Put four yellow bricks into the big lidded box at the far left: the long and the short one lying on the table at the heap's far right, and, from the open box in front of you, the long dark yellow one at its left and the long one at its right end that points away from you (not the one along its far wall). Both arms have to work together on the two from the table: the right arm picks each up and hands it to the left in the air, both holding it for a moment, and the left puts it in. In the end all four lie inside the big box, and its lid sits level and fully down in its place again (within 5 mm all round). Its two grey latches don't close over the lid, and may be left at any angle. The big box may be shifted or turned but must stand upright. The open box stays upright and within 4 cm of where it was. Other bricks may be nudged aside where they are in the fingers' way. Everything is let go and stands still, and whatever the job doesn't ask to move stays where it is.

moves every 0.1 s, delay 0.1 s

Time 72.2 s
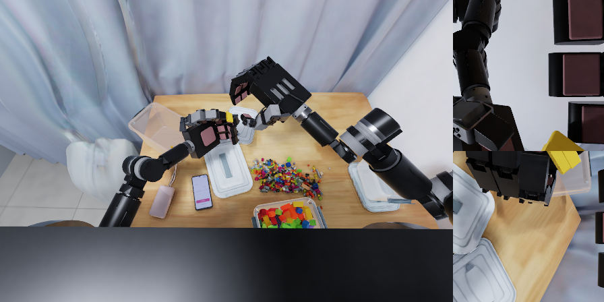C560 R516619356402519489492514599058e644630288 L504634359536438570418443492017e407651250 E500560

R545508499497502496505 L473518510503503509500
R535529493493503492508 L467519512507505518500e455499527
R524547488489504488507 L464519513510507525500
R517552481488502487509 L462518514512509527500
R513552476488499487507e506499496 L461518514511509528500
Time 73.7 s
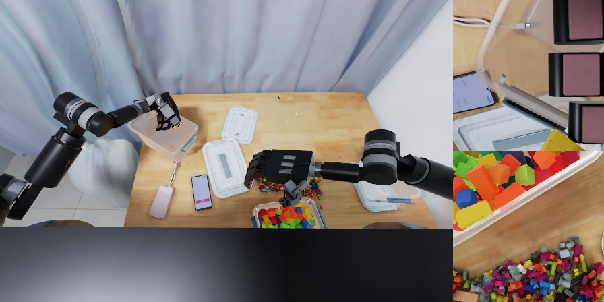C560 R546672302445556439480562576106e667618285 L445667378594528517533418454017e359632287 E500560

R506504448494481500507 L464518513512509528500
R504502458495485500505 L464519512511509528500
R502501478498491501500e496513487 L470515509509507523500
R500500495e496514486 L476512507508506518500
L488507504504503509500
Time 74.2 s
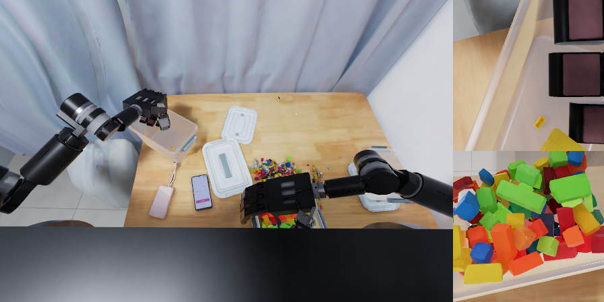C560 R549674281464551422460567563115e667624277 L426677385570571514558456431017e355628290 E500560

L498502501
hold
hold
R508502498499498501500 L496510503
R515504496498495502500 L492520506
R522506495497494505500e512509467 L492529504
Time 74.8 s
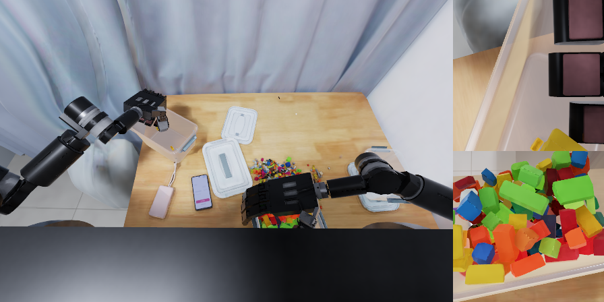C560 R551674280466551421457566561115e669626273 L424680386569571514558458431017e355628290 E500560

R527506494497493508500e512514455 L494534503
R528505493498495511500 L497536501
R528504495500497513500 L499536499
R528503497502500514500e510506445 L500536498
R527503500505503516500e506506443 L500536499
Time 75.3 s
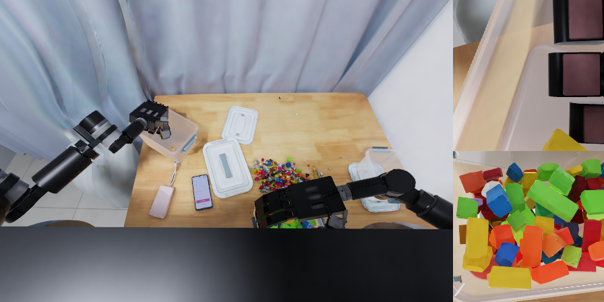C560 R565677279466545418437555556115e676629252 L422698388569571514558458431017e358633286 E500560

R522502500504505514500 L500532499
R519502500503505510500 L500529499e517513490
R510501500502502505500 L500523499e516512490
R502500498 L501518497
L500513499
